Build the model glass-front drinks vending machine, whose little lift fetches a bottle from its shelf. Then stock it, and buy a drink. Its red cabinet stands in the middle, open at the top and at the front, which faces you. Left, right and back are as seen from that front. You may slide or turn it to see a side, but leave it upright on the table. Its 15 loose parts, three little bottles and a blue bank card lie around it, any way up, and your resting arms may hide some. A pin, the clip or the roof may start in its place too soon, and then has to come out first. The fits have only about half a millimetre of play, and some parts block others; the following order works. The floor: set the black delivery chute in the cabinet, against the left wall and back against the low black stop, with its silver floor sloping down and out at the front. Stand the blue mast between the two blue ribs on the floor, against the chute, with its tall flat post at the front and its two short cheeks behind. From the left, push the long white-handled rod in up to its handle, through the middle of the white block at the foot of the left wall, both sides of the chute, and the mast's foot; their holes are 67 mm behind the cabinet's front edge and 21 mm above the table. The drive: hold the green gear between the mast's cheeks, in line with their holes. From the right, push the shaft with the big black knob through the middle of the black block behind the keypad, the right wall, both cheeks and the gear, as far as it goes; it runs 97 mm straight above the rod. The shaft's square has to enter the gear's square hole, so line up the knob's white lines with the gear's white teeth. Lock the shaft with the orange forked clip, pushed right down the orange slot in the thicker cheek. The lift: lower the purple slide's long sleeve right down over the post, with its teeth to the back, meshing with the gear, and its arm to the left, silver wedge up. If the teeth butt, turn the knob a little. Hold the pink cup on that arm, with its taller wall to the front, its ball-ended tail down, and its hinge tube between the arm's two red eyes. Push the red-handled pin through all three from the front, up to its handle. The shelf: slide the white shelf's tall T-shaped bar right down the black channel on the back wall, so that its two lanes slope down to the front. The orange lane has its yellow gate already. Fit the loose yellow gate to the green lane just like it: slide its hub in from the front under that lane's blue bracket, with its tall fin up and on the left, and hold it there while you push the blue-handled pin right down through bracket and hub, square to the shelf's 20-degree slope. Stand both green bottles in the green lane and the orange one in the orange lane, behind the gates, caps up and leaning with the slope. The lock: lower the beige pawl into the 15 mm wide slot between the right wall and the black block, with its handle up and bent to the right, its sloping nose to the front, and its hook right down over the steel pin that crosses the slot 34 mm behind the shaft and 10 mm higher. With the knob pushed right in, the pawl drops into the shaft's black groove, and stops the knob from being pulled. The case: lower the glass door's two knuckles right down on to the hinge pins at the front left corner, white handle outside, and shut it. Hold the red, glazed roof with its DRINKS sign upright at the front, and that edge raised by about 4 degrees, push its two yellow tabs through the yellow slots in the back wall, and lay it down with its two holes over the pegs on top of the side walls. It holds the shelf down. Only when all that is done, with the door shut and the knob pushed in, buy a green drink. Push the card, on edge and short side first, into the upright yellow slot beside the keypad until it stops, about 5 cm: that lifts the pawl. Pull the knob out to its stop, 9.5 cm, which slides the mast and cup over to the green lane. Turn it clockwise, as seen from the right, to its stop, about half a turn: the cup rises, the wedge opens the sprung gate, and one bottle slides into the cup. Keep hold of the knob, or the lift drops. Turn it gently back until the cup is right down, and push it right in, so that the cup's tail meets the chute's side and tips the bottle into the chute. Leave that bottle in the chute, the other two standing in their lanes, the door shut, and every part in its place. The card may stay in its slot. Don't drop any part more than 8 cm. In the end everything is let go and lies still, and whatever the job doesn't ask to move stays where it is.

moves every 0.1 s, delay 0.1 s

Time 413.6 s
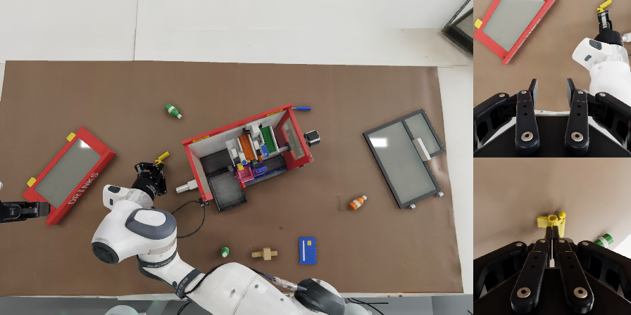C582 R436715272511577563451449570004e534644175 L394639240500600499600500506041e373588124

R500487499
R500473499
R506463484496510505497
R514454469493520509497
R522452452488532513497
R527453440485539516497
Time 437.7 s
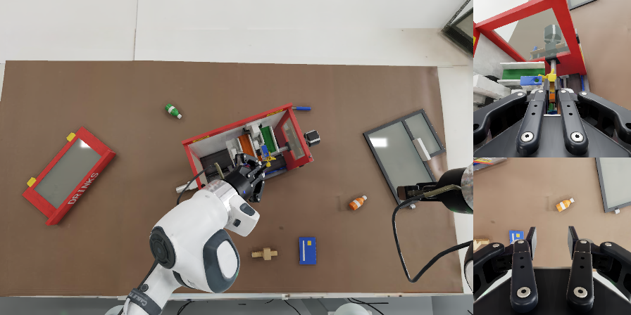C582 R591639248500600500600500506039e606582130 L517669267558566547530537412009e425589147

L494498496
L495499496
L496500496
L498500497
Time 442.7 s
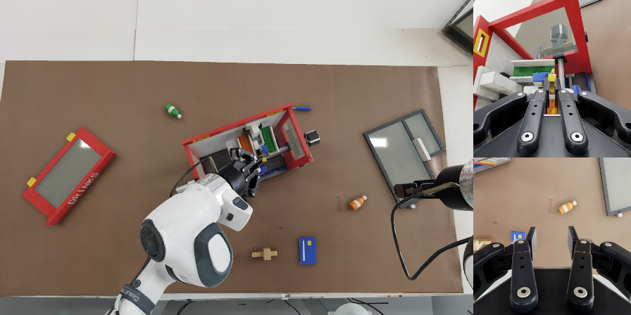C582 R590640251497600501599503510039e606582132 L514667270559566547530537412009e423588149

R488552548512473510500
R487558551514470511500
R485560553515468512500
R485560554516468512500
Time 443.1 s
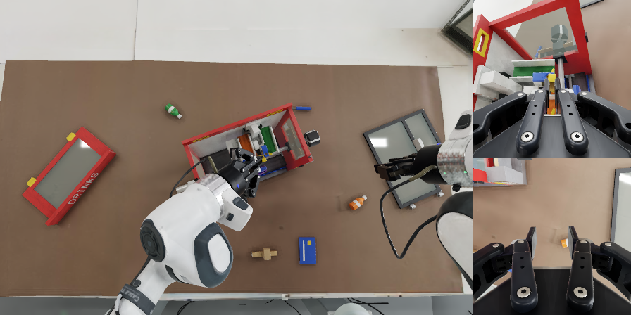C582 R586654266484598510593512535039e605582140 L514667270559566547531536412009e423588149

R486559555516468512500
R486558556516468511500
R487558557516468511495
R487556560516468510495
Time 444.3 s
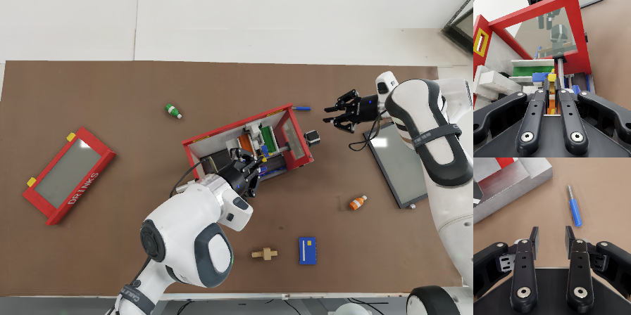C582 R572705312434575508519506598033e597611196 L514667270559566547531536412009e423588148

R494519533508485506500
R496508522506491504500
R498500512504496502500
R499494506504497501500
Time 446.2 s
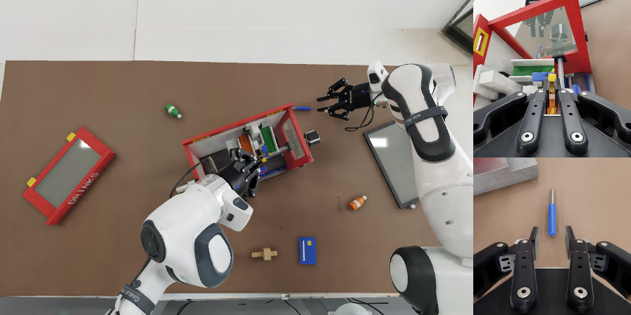C582 R569711323428569504503498600033e602627207 L514667270558566547531536412009e423588148

R501502498
R501502498
R501502498
R501502498
R501502498
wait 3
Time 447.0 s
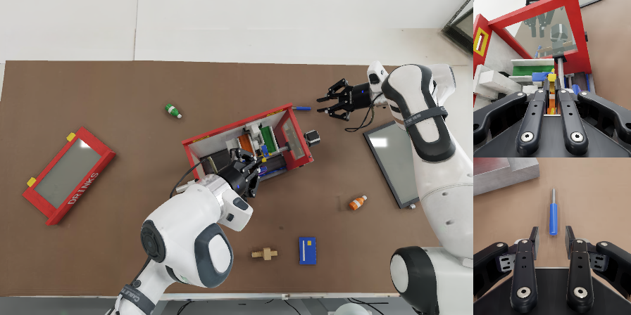C582 R570711322428569503503498600033e602627207 L514667270558566547531536412009e423588148

hold
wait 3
R497503501
R495505501499500499500
R495505501
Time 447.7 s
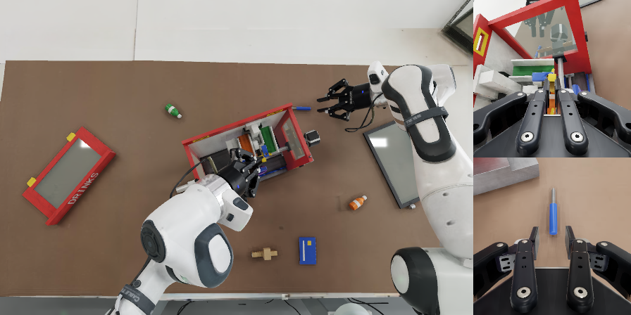C582 R569711322428569504503498600033e602626206 L514667270558566547531536412009e423588148

R494507501
R494509501499501499500
R494509502
R494510502
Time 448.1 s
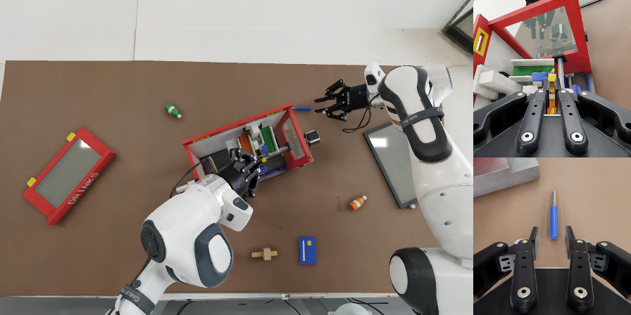C582 R567713322428570504503498600033e601626206 L514667270558566547531536412009e423588148

R493509502
R495509503
R494509503
R494510504499502499500
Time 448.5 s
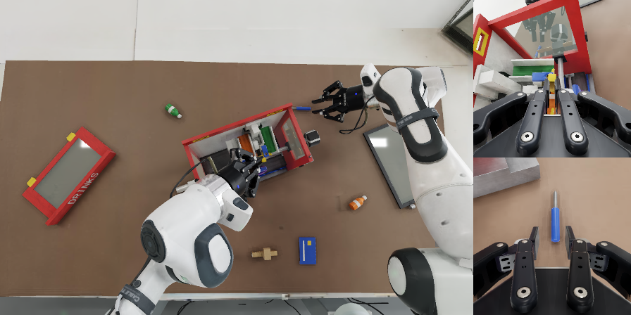C582 R566714322429570504503498600033e600626206 L514667270558566547531536412009e423588148

R495510504
R494511504
R493510504
R494509504
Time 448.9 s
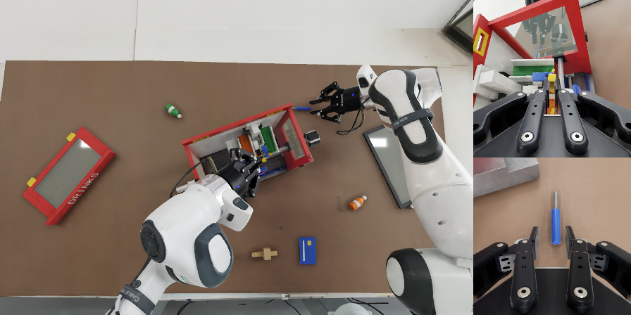C582 R564715321429570504504498600033e599626206 L514667270558566547531536412009e423588148

R494510505
R494511505
R494511506
R496509506
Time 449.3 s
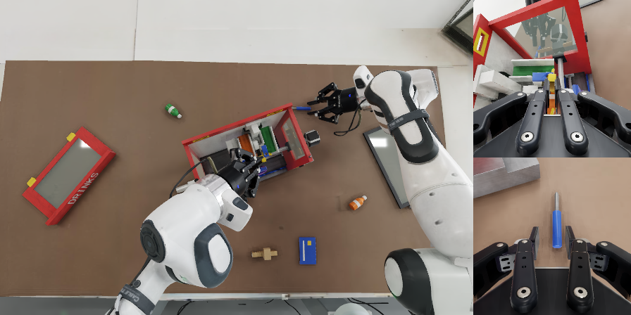C582 R563717321429571504504498600033e598627207 L514667270558566547531536412009e423588148

R497507506
R498505506
R499504506
R499504506
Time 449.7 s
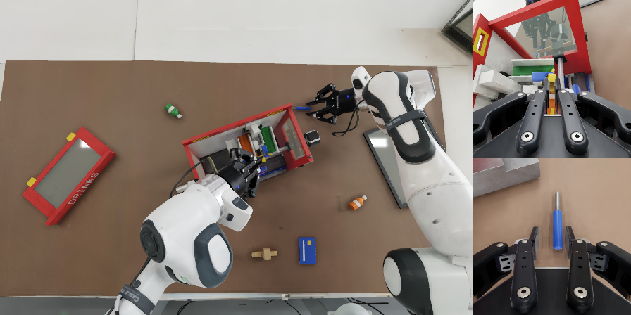C582 R562718321430571504504498600033e598627207 L514667270558566547531536412009e423588149

R498502506
R498501506
R498499505
R499498504
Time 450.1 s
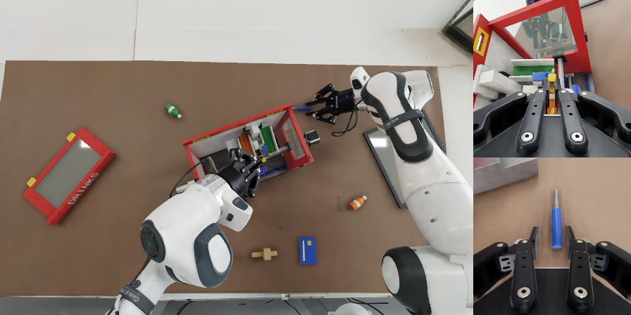C582 R562719322430571504504499600033e598628207 L514667270558566547531536412009e423588149

R499498504
R499498504
R499498503
R499498503
R499498503
R499498503
R499498503
R499498503
R499498503
R500499502
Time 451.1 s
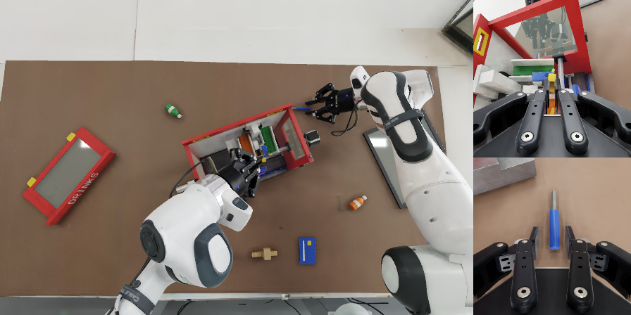C582 R562719322429571504505499600033e598629208 L514667270558566547531536412009e423588149

hold
hold
hold
hold
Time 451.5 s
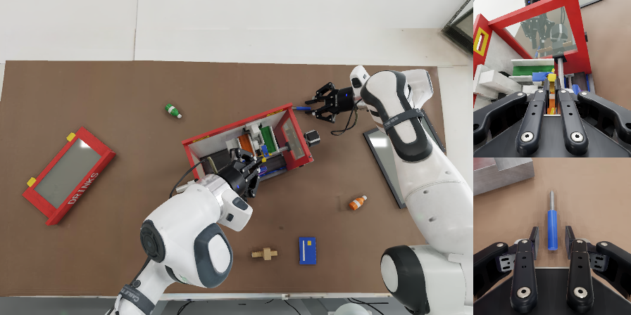C582 R562719323429571505505498600033e598629208 L514667270558566547531536412009e423588149

R501500499500499500467
R501500499500499500467
R501500499500499500468
R501500499500499500483
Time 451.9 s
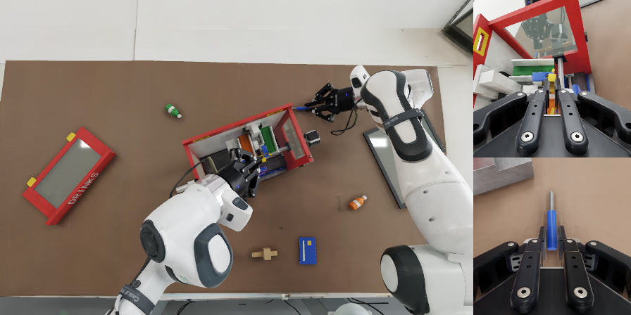C582 R562719323429571505505498600011e598629208 L514667270558566547531536412009e423588149

R501500498500499500490
R500500498500499500490
R500500498500499500490
R500500498
R500500498
R500500498
R500500498
R500500498
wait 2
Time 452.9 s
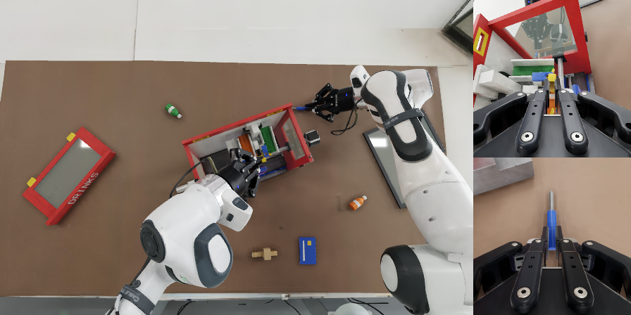C582 R562719323429571505505499600011e598629208 L514667270558566547531536412009e423588149

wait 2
R500486499
R500472499
R500452493499501500490
R499437487497503499490
R499423477495505498490
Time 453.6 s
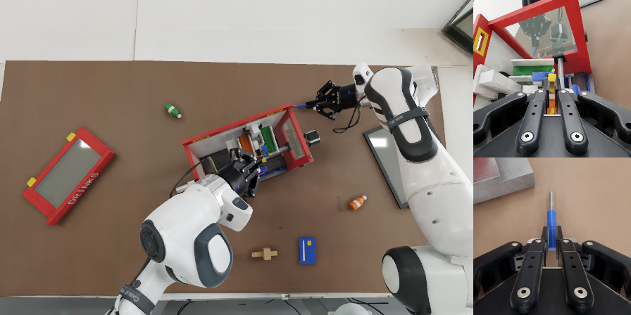C582 R561712324428570505504497600011e598627206 L514667270558566547531536412009e423588149

R499418469493506496490
R499417461492507495490
R499418457492507495490
R499420456492507496490
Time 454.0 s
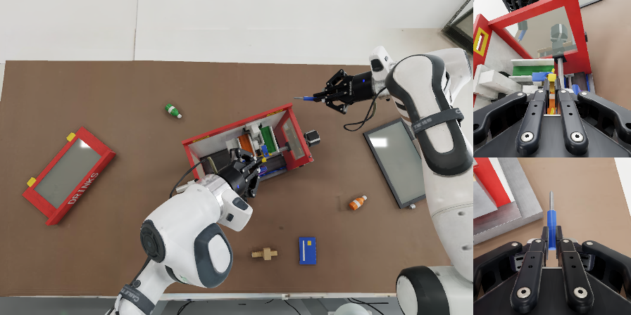C582 R560687320430571505508501600011e598615199 L514667270558566547531536412009e423588149

R499422456492507496490
R499424457491508496490
R499426457490509495490
R496427456488512494490
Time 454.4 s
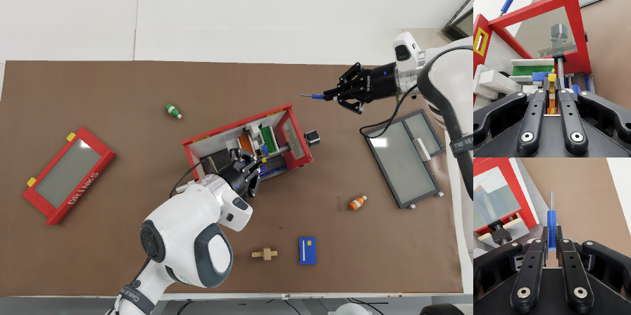C582 R558661311431573505514507599011e597603188 L514667270558566547531536412009e423588149

R494429456486514493490
R489430454483518491490
R487431454480521490490
R481440454475527488490
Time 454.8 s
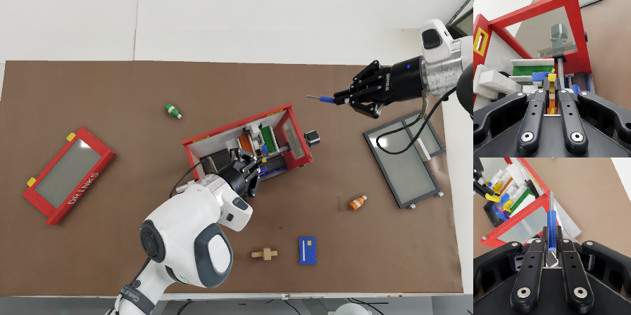C582 R555638299436577503527520594011e597595178 L514667270558566547531536412009e423588149

R478450454471532486490
R474473460469535484490
R473492465468536484490
R472514472467537483490
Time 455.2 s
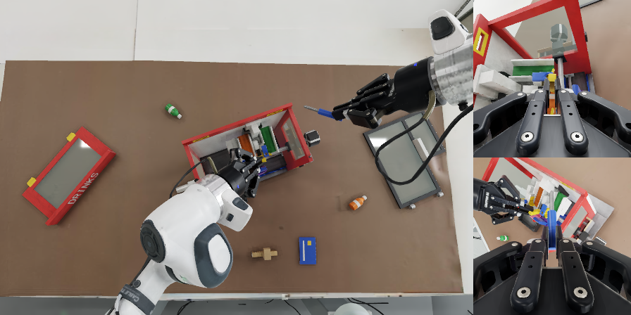C582 R546623285445584496556540572011e595592173 L514667270558566547531536412009e423588149

R473528476466537483490
R473540481466537483490
R472546484467537483490
R472547484467537482490
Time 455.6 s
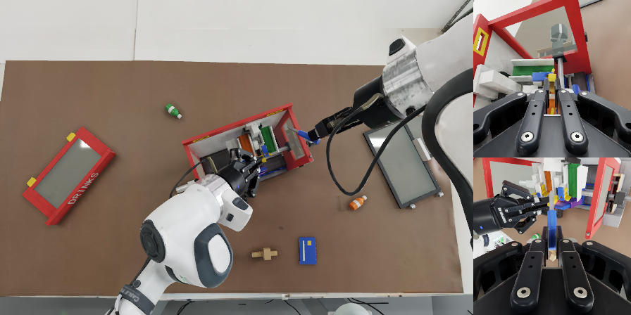C582 R536630276454587483582549530011e590594174 L514667270558566547531536412009e423588149

R471544483467537482490
R473532481469535483490
R473521481471533485490
R479521490479524490490
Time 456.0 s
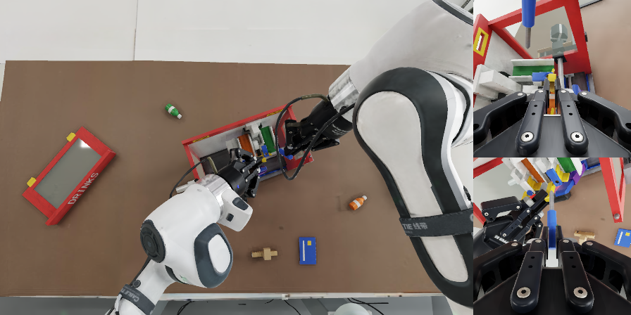C582 R526643269460586468592536483011e585598179 L514667270558566547531536412009e423588149

R485526501487516493490
R492521505493509496490
R495512505497506498490
R496503505499505500490
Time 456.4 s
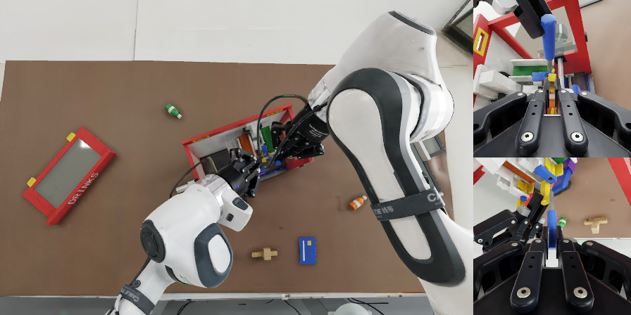C582 R522652268462584460591524465011e582601183 L514667270558566547531536412009e423588149

R496497504500504500490
R496495504501504500490
R497496504501504500490
R497497503500504500490
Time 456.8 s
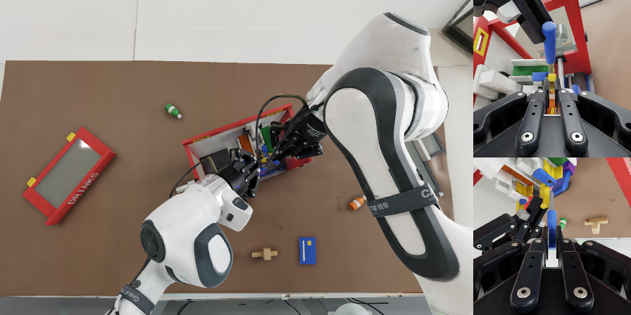C582 R522652268462584460590524465011e582601183 L514667270558566547531536412009e423588149

R497497503500504500490
R497497503500504500490
R497497503500503500490
R497497503500503501490
R497497503500503501490
R497498503500503500490
R498498503500503500490
R498498503500503500490
R498498503500503500490
R498498503500503500490
R498498503500503500490
R498498503
R498498503
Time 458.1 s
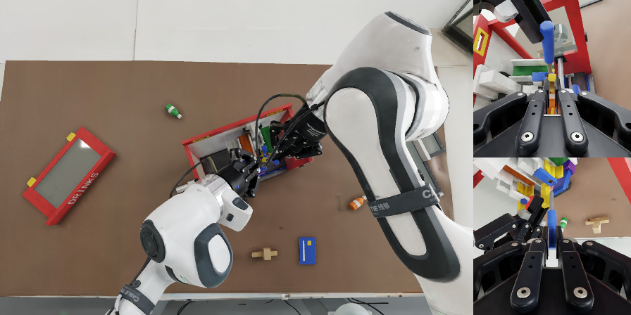C582 R522651268462584461590524463011e582601183 L514667270558566547531536412009e423588149

R498499503
R499500502
hold
hold
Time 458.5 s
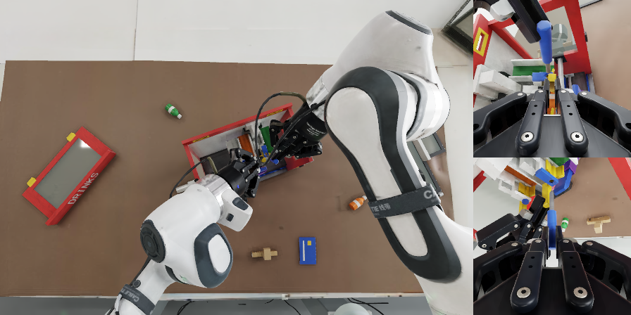C582 R521651269461584461589524462011e582601183 L514667270558566547531536412009e423588149

hold
R500503502
R500506502501501500490
R500507502
R500508500
R500508499
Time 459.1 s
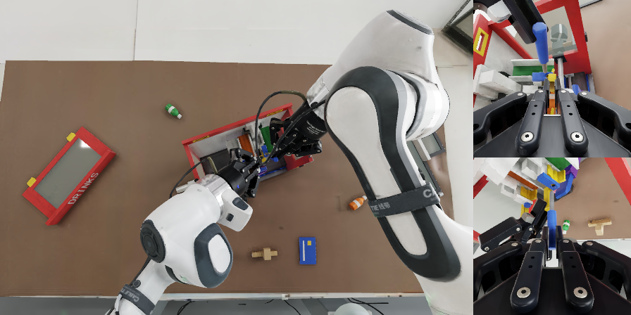C582 R521651270461584462589524462011e582601183 L514667270558566547531536412009e423588149

R500508498
R500506497
R501505497
R501504497
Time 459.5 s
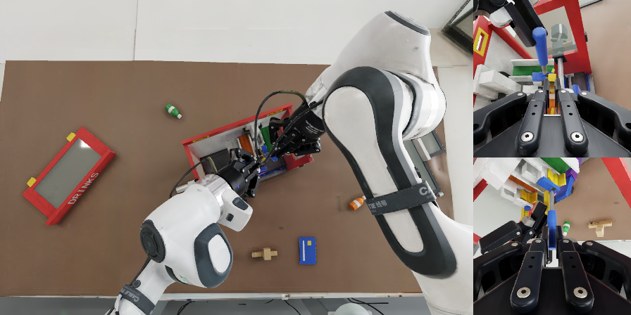C582 R521652270461584463589524461011e582602184 L514667270558566547531536412009e423588149

R501504497
R501504496
R501504496
R501504496
R501504496
R501504496
R501503496
R501501496
R501499497
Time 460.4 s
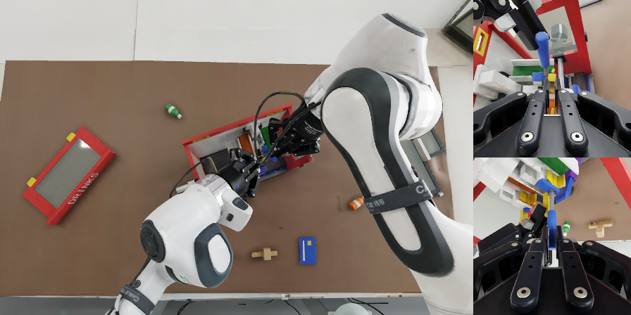C582 R521654270461584462589524461011e582602184 L514667270558566547531536412009e423588149

R502498497
R502498497
R502498497
R502498497
R502498497
R502497497
R502497497
R502498498
R502499498
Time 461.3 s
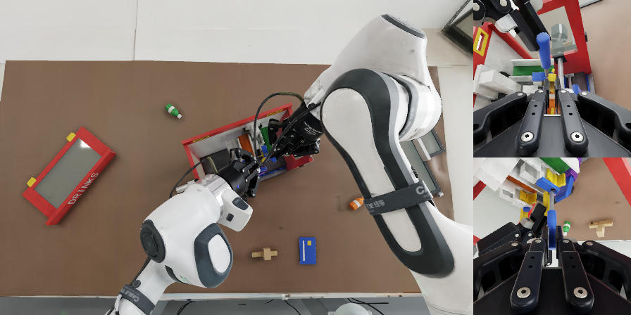C582 R521653270461584462589524461011e582602183 L514667270558566547531536412009e423588149

R502500499
R502500499
R502500499
R502500499
R502500499
R502500499
R502500499
R502500499
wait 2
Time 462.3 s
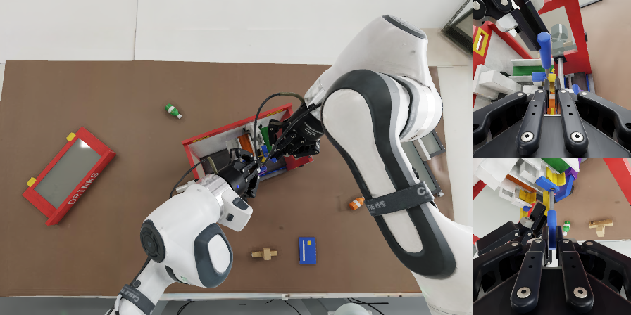C582 R521653270461584462589524461011e582601183 L514667270558566547531536412009e423588149

hold
hold
hold
hold
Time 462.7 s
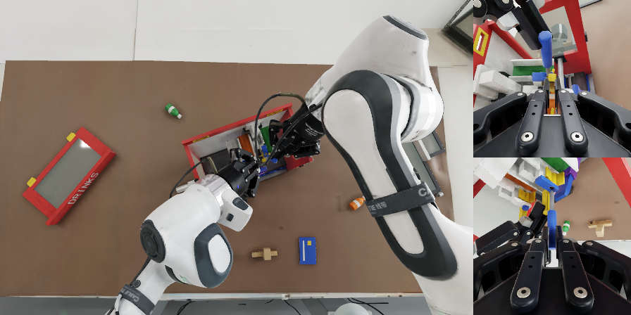C582 R521653269461584462589524461011e582601183 L514667270558566547531536412009e423588149

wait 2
R500503502
R499505503
R499506503
R499508504
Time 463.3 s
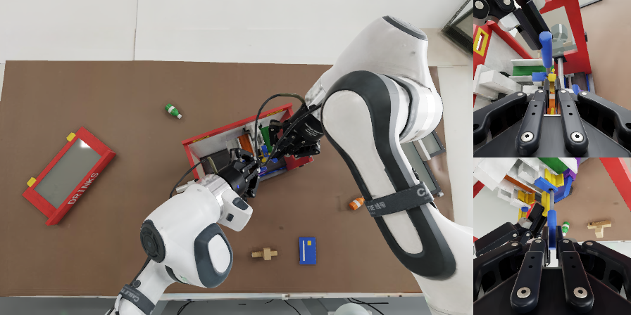C582 R521654270461584463589524462011e582601183 L514667270558566547531536412009e423588149

R499510504
R498510505
R499511505
R499513505
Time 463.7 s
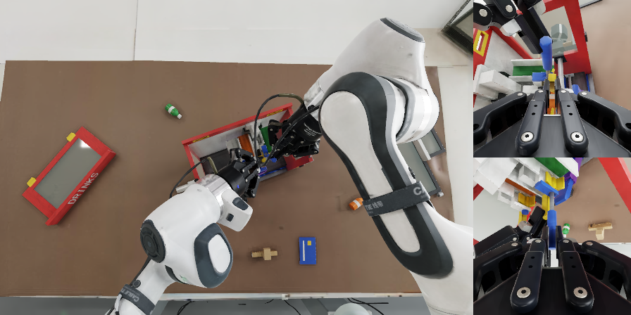C582 R521655270461584463589525462011e582601183 L514667270558566547531536412009e423588149

R499513505
R499514505
R499515506
R499517507
